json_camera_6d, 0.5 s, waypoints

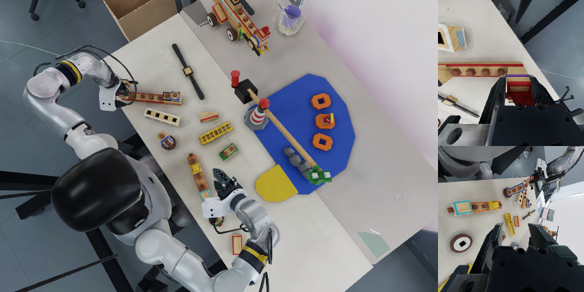R -9 90 712, -55 -47 69, -7 -80 -60, 43. L -348 -184 900, 2 16 99, -99 -10 3, 31. Camera 900, 0 -19 -98
{"right": {"position": [-0.009, 0.090, 0.712], "rotation": [-0.835, 0.374, -0.404, -0.070, -0.799, -0.597], "gripper": 0.043}, "left": {"position": [-0.348, -0.184, 0.900], "rotation": [-0.103, 0.982, -0.159, -0.995, -0.099, 0.033], "gripper": 0.031}}

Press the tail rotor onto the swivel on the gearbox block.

{"right": {"position": [-0.009, 0.090, 0.712], "rotation": [-0.841, 0.371, -0.394, -0.072, -0.798, -0.598], "gripper": 0.044}, "left": {"position": [-0.350, -0.181, 0.904], "rotation": [-0.097, 0.982, -0.161, -0.995, -0.095, 0.022], "gripper": 0.000}}
